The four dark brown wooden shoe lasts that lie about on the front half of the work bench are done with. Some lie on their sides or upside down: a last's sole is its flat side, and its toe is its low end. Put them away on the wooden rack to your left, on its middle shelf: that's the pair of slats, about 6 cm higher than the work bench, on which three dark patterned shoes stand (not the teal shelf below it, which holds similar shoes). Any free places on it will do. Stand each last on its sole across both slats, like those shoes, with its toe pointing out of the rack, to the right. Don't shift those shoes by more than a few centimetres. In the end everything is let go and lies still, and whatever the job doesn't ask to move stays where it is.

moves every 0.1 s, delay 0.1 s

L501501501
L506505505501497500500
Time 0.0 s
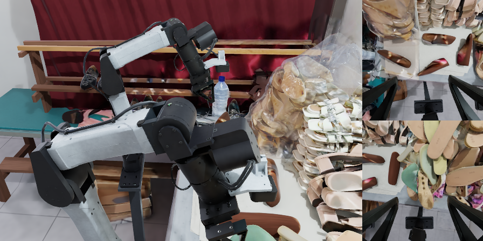C532 R521619344545589504503503400098 L521618479549587500503498400098

L512511511503493499500
L519519518504489499500
L526525525506484498500
L531528530508480495500
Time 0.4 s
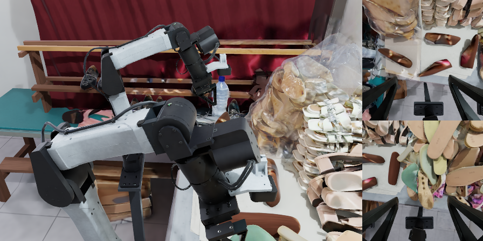C532 R521619344545589504503503400098 L523623482547588504509500400098

L535531535509476493500
L536533537511474491500
L536532540512471488500
L533533541513469485500
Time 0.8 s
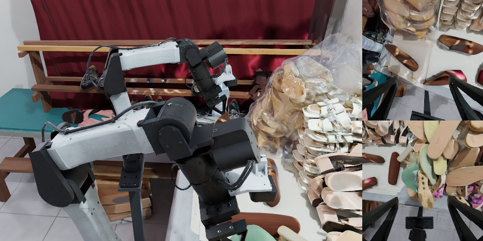C532 R521619344545589504503503400098 L530636490545587521529508405098

L528531541513468483500
L523529540513467481500
L518525538514468479500
L512522535514468477500
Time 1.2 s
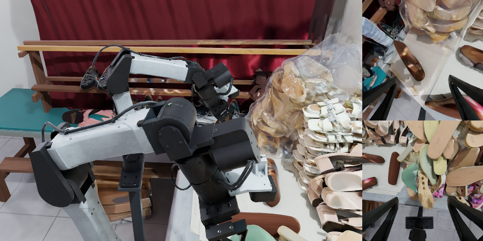C532 R521619344545589504503503400098 L535651500543580543555515418098

L506519532514469477500
L501514529513471476500
L497510525512474477500
L494506522511476478500
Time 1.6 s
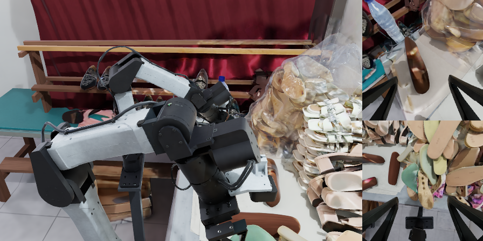C532 R521619344545589504503503400098 L533664508539566564579512440098

L494502518510480480500
L495499514508483484500
L497496511507488487500
L500494508505492491500
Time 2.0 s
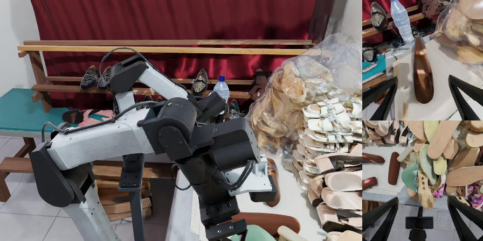C532 R521619344545589504503503400098 L531666512537557574588505452098

L500495505504495494500
L500496504503496497500
L499497503502497498500
L498499502502497499500
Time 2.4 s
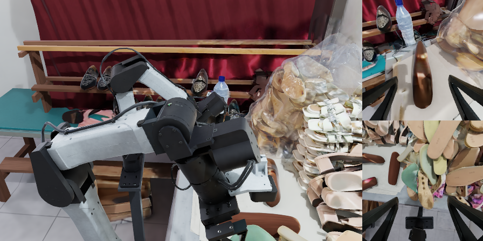C532 R521619344545589504503503400098 L531665513537553577590501456098

hold
hold
hold
hold
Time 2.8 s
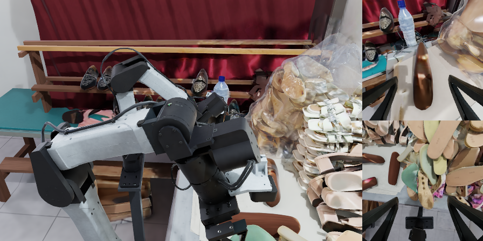C532 R521619344545589504503503400098 L531665513536551578591501458098

hold
hold
L504510508
L507520516500500501500
L510530524500499501500
